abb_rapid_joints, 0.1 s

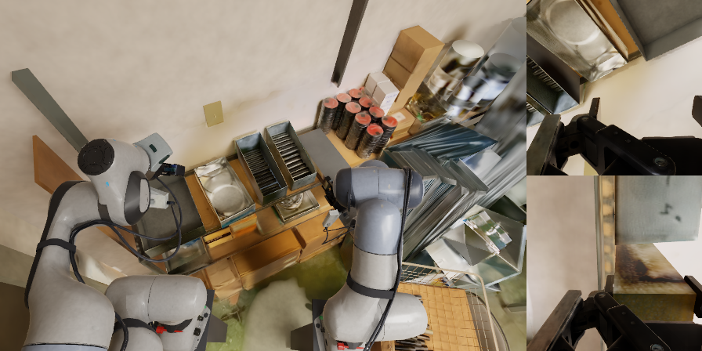R joints 8 48 -20 -137 144 79 -80, 577 -248 34, 86 52 0, 0 0 100, 69. L joints 4 -63 6 -160 2 126 8, 349 333 401, 48 0 -88, 1 100 1, 88. Camera -84 13 1117, 53 2 -85, 8 -100 2
T_ROB_R: MoveAbsJ [7.6,48.2,-19.9,-136.8,144.3,78.7,-80.2], vmax, fine, tool0;
T_ROB_R: g_MoveTo 69.0;
T_ROB_L: MoveAbsJ [3.9,-62.6,6.2,-159.7,1.9,126.0,8.2], vmax, fine, tool0;
T_ROB_L: g_MoveTo 87.7;

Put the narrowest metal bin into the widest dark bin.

T_ROB_R: MoveAbsJ [7.6,47.9,-20.0,-137.2,144.2,78.6,-80.3], vmax, fine, tool0;
T_ROB_R: g_MoveTo 28.7;
